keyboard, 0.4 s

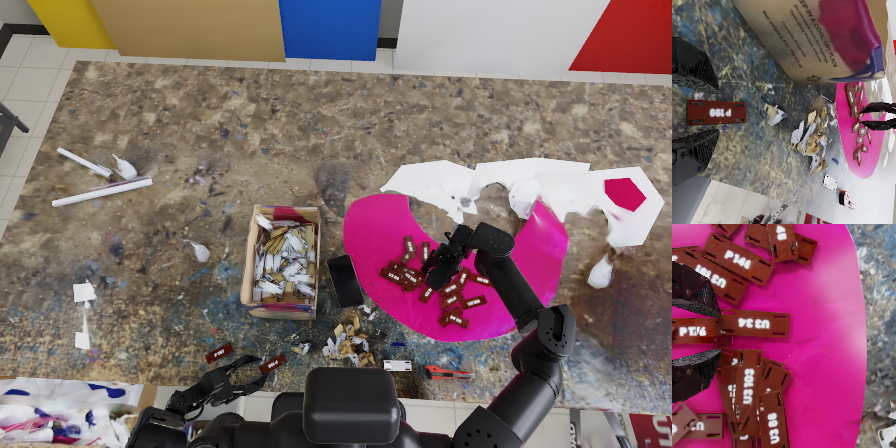R 308 1266 386, -7 99 -9, -83 -1 56, 36. L -210 1252 113, 73 55 41, 49 0 -87, 38. Camera 1280, 0 91 41, 100 0 0

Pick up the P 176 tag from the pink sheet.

R> a6 s9 L> a3 r21 s1
